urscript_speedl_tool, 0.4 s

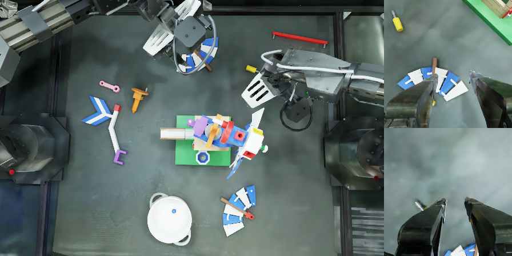R 167 643 168, -1 100 3, -78 1 -63, 21. L -13 565 233, 42 84 -33, -69 6 -72, 38. Camera 694, -2 100 9, 100 2 0

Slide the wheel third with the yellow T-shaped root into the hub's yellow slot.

speedl(in_tool([0.000, 0.000, 0.000, 0.00, 0.00, 0.00]), a=5) # right
rq_move(166) # right
speedl(in_tool([-0.052, -0.024, 0.013, -0.06, -0.16, 0.05]), a=5) # left
rq_move(95) # left
